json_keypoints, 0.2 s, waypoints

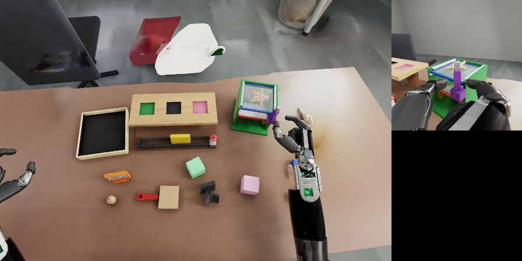R 408 -321 142, 94 33 -2, 33 -94 -1, 31, tips 15 24 148, 1 75 146, -6 34 79, -21 38 75, -39 42 75. L 348 380 203, 82 -39 -42, 56 69 46, 38, tips -45 14 140, -33 75 137, -20 31 71, -5 35 68, 12 40 69. Camera 134 -23 667, 46 -6 -89, -12 -99 0
{"right": {"points": [295.4, -361.5, 143.4, 400.0, -297.5, 141.9, 416.9, -345.2, 141.3], "thumb": [14.7, 23.8, 148.4], "index": [1.2, 74.6, 145.6], "middle": [-6.2, 33.8, 78.5], "ring": [-21.4, 38.1, 74.9], "little": [-38.7, 42.2, 75.1]}, "left": {"points": [249.9, 426.6, 253.5, 364.7, 399.9, 216.7, 332.0, 359.7, 190.0], "thumb": [-45.5, 13.9, 140.4], "index": [-33.2, 74.5, 136.8], "middle": [-20.2, 31.1, 71.3], "ring": [-4.8, 34.9, 68.0], "little": [12.2, 39.6, 69.2]}}

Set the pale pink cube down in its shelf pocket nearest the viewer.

{"right": {"points": [285.0, -365.6, 147.7, 388.4, -298.3, 146.1, 407.7, -352.4, 145.4], "thumb": [14.7, 24.4, 148.2], "index": [1.2, 74.1, 145.5], "middle": [-6.2, 33.8, 78.6]}, "left": {"points": [249.9, 426.5, 253.4, 364.6, 399.7, 216.6, 332.1, 359.8, 190.1], "thumb": [-45.4, 13.4, 140.5], "index": [-33.2, 74.8, 136.8], "little": [12.1, 39.6, 69.1]}}
